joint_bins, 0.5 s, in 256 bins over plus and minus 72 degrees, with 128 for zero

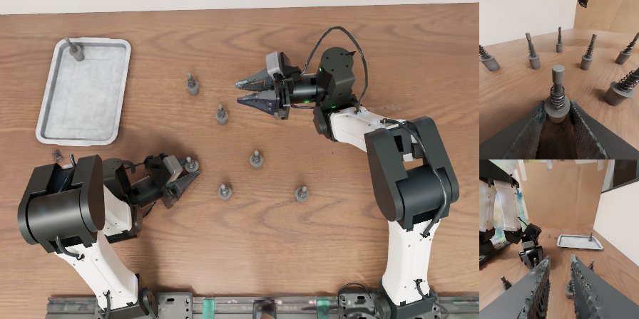R joints 17 125 70 56 -77 2, 409 38 188, -5 100 0, 100 5 1, 31. L joints 11 116 18 60 61 34, 306 164 24, 54 -78 -31, -82 -57 0, 27. Camera 24 24 895, 33 3 -94, -1 -100 -3

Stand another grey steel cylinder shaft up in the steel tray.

128 128 128 128 128 128 83 128 109 129 108 128 128 45
